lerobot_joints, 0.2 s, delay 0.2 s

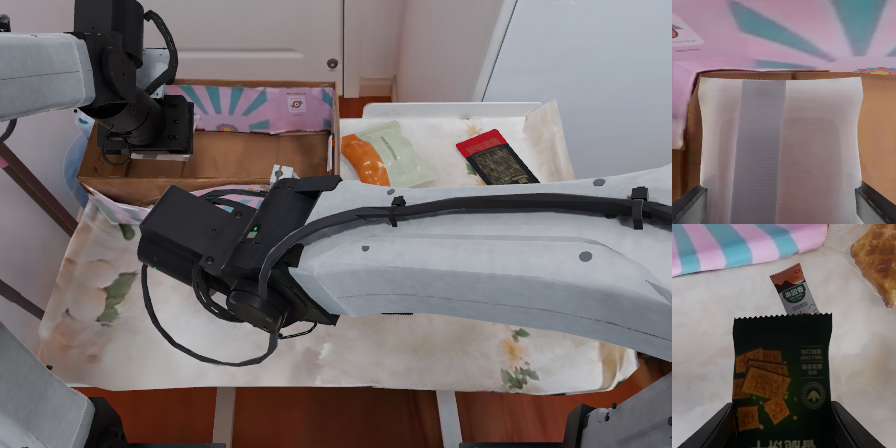R joints 67 96 64 -45 24 73, 196 54 90, 45 3 -89, -14 -99 -10, 45. L joints 1 102 64 -26 -2 0, 413 241 70, 45 4 -89, 2 -100 -3, 61. Camera -25 5 570, 52 0 -86, 0 -100 0
{"right_j1.pos": 66.7, "right_j2.pos": 96.3, "right_j3.pos": 63.8, "right_j4.pos": -44.7, "right_j5.pos": 23.7, "right_j6.pos": 73.2, "right_grip.pos": 46, "left_j1.pos": 0.5, "left_j2.pos": 101.8, "left_j3.pos": 64.0, "left_j4.pos": -25.5, "left_j5.pos": -2.2, "left_j6.pos": 0.1, "left_grip.pos": 62}

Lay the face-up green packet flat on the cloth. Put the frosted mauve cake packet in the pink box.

{"right_j1.pos": 68.5, "right_j2.pos": 103.7, "right_j3.pos": 56.3, "right_j4.pos": -34.0, "right_j5.pos": 23.0, "right_j6.pos": 66.8, "right_grip.pos": 44, "left_j1.pos": 1.7, "left_j2.pos": 105.5, "left_j3.pos": 59.5, "left_j4.pos": -20.4, "left_j5.pos": 0.5, "left_j6.pos": 1.3, "left_grip.pos": 60}
